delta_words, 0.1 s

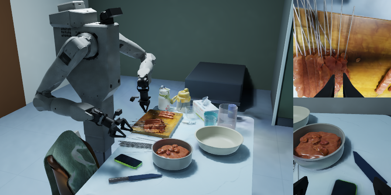R -105 726 1424, 88 34 -34, -36 -2 -93, 89. L -8 790 1892, 8 100 -1, 27 -1 96, 12. Camera 915, 0 34 94, 100 0 0

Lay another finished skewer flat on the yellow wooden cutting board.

R down 3 away 1 tipaway 0 L left 23 down 24 near 34 tipnear 1 ccw 1 open 1
